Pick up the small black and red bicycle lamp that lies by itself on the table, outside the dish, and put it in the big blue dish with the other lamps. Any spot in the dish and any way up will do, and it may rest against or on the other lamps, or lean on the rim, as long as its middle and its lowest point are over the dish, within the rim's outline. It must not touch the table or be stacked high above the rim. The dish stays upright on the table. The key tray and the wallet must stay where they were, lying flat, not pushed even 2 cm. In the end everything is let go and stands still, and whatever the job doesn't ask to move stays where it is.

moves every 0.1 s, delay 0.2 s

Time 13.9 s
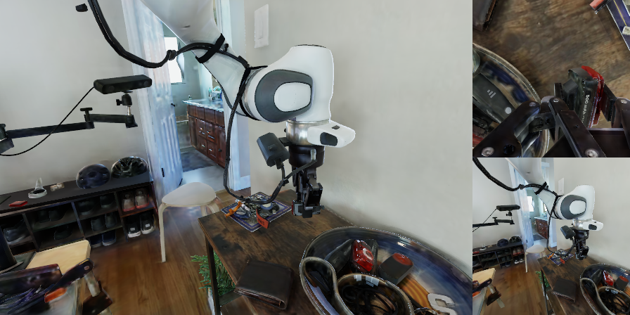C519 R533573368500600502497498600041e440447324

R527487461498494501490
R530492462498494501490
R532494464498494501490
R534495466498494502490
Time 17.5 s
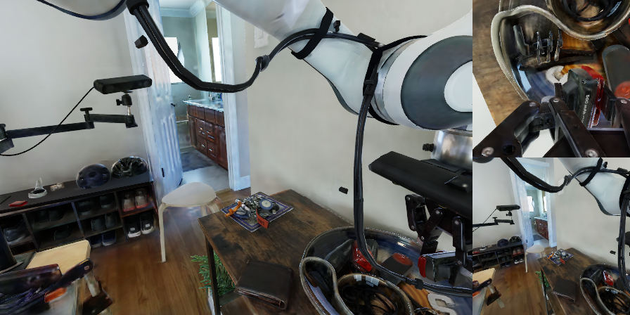C519 R571571318500600500479500598041e458464310

R497499499
R497500499
R497500499
R497500500
R497500500
R497500500
R497500500
R497500500
R497499500
R498499500
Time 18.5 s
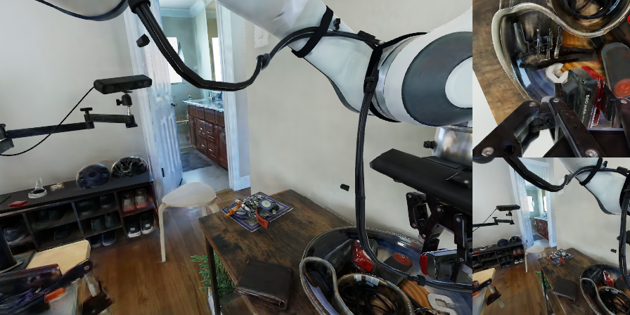C519 R571570318500600500479500598041e458464310

R499498500
R499497500
R499497500
hold
hold
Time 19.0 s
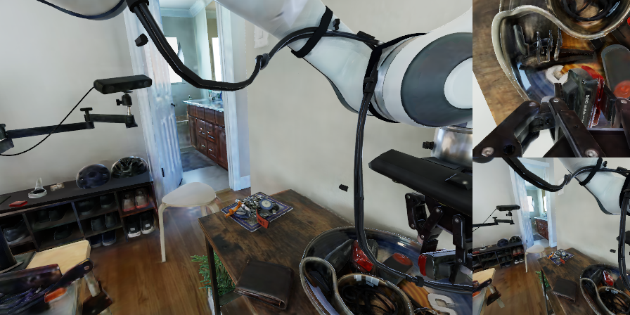C519 R570570318499600500479500598041e458463310

hold
hold
R502502500
R502501501
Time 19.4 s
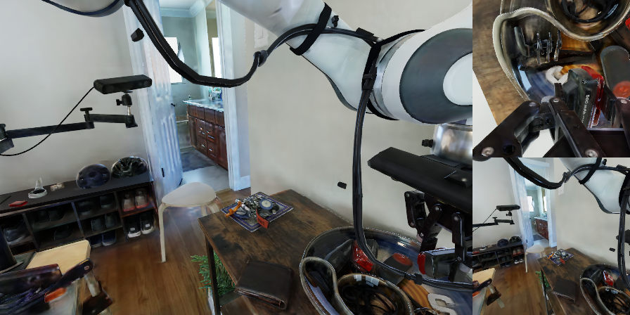C519 R570570318499600500479500598041e458463310

R505512502
R508522504
R507522504
R508528504
R508529503
R508528502
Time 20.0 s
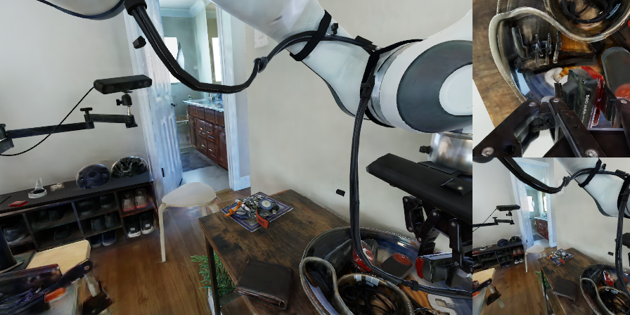C519 R570573319499600500479500598041e458464310

R508521502
R507519502
R507516502
R507516502
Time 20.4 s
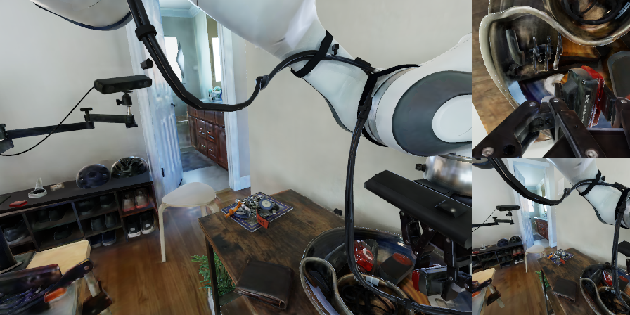C519 R570579319499600500479500598041e460466310

R506516502
R506517502
R505517502
R505516502
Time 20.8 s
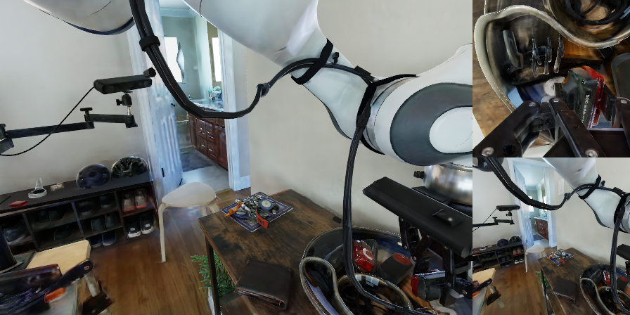C519 R570582319499600500479500598041e461468310

R505513502
R505510502
R506508502
R506507503
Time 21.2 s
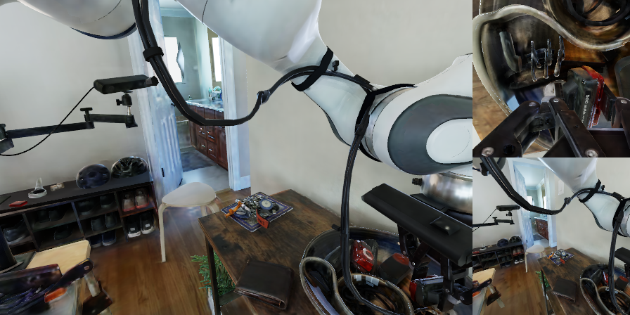C519 R570584319499600500479500598041e461469311

R506506502
R506505502
R506502501
R505500500
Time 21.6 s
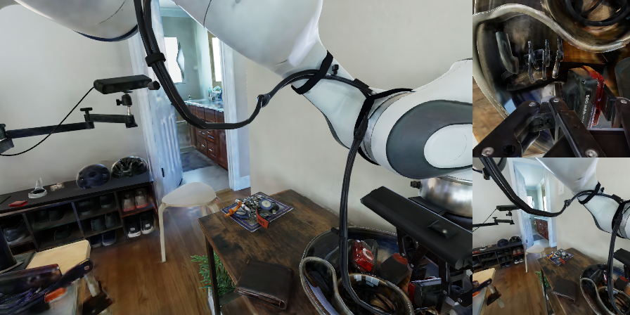C519 R570586319500600500479500598041e462470311

R503499500
hold
hold
R498499500
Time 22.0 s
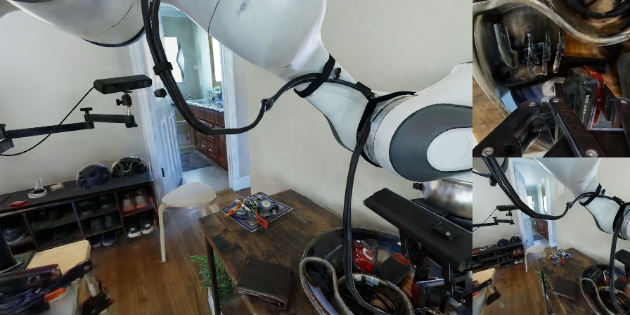C519 R571586319500600500479500598041e462471311

R498500500
R497500500
R498500500
R498500500
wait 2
R499499500500500500515
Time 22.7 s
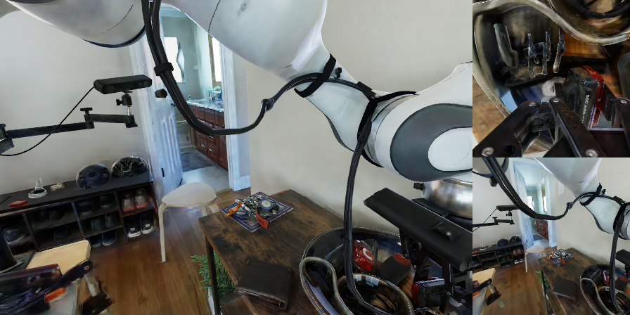C519 R571586319500600500479500598041e462471311

R500499500500500500515
R500499500500500500515
R500499500500500500509
hold
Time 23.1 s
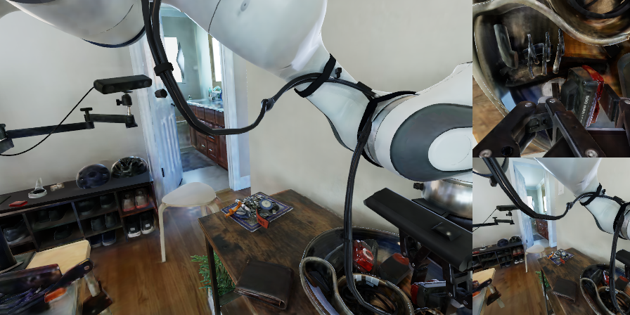C519 R571586319500600500479500598051e462471311

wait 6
R497492499
R495485499
R494472499
R493461499
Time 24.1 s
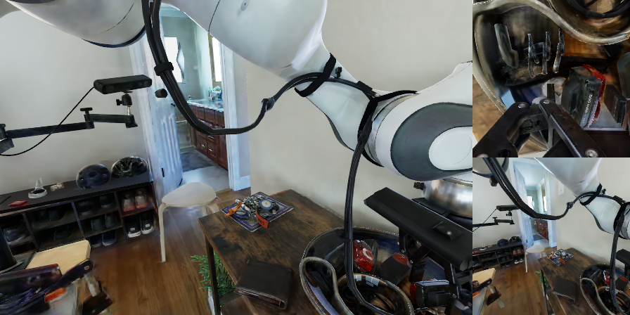C519 R571586319500600500479500598056e462471311

R493454499
R492452498
R486455496499500501533
R479459493499500501532
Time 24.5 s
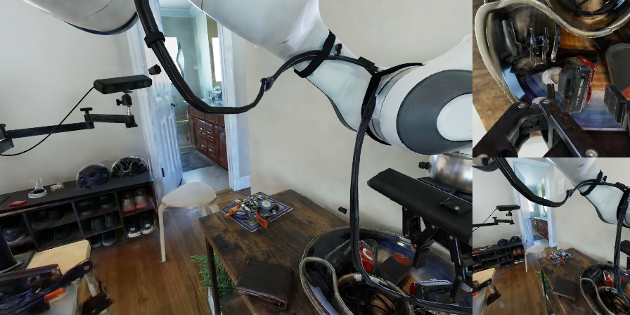C519 R572576320500600501479499598056e460467310

R474469491499500501531
R470477489498500500517
R474487490
R479493491
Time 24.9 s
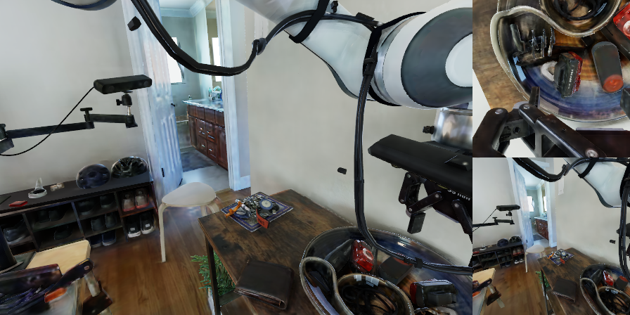C519 R570565320500600502479498598084e457461309

R486497493
R490500493
R493500494
R494500494
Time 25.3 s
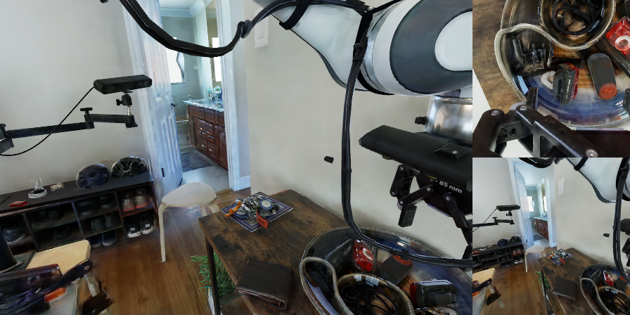C519 R565562319498600502480497598088e453456309

R494499494
R495498496
R497498497
R499499499
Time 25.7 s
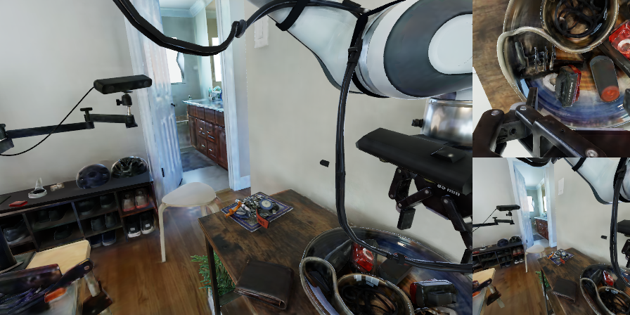C519 R564562318499600502480498598088e452455309

hold
R502502499
R502502499
R502502500
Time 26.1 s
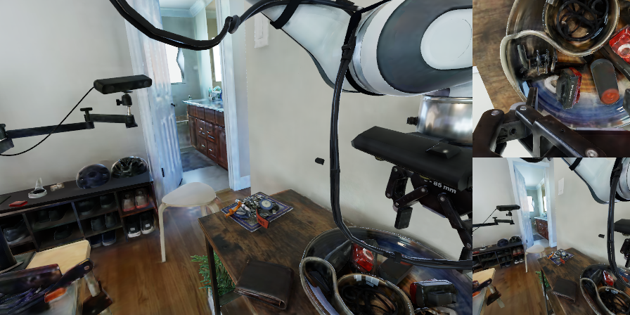C519 R563561318500600500479500598088e451454309

R502501500
R502501500
R502501500
R502501500
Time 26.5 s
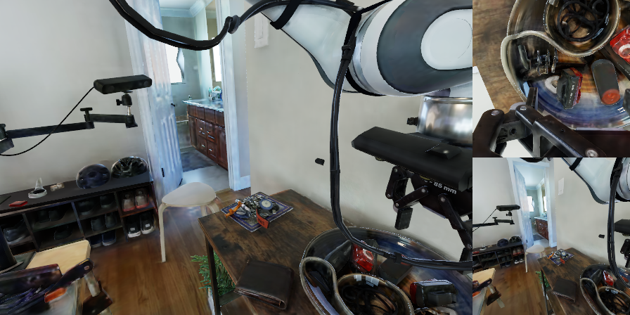C519 R563562317500600500479500598088e451454309

R502501500
R502501500
R502501500
R502501500
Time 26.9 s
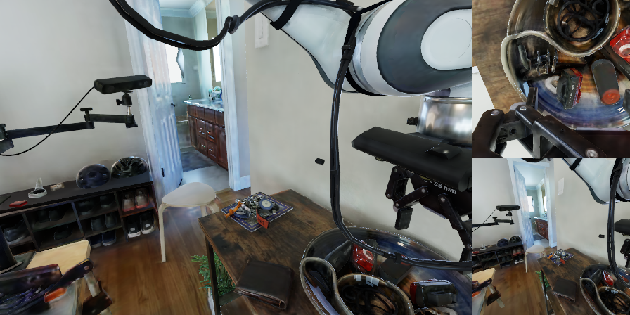C519 R563562317500600500479500598088e451454309

R502501500
R502501500
R502501500
R502501500
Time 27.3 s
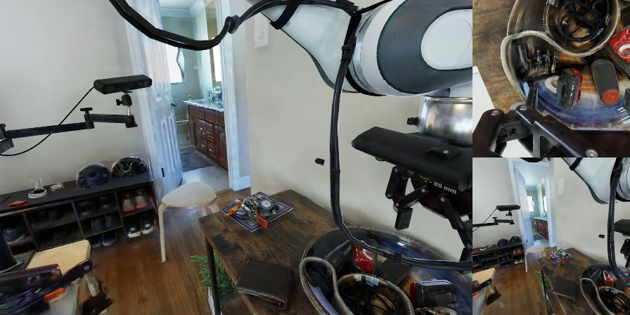C519 R563562317500600500479500598088e451454309

R502501500
R502501500
R502500500
done
